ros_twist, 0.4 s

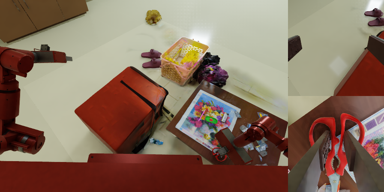R 308 -412 37, -1 1 -100, 93 36 0, 19. L 646 419 407, 75 2 -66, 3 -100 0, 94. Base. Camera 113 -5 841, 59 2 -81, 2 -100 -1

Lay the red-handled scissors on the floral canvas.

right_twist: {linear: {x: 0.055, y: 0.037, z: -0.003}, angular: {x: 0.00, y: -0.02, z: 0.84}}
right_gripper: {position: 0.003}
left_twist: {linear: {x: 0.000, y: 0.000, z: 0.000}, angular: {x: 0.00, y: 0.00, z: 0.00}}
left_gripper: {position: 0.094}
cmd_vel: {linear: {x: 0.000, y: 0.000}, angular: {z: 0.000}}
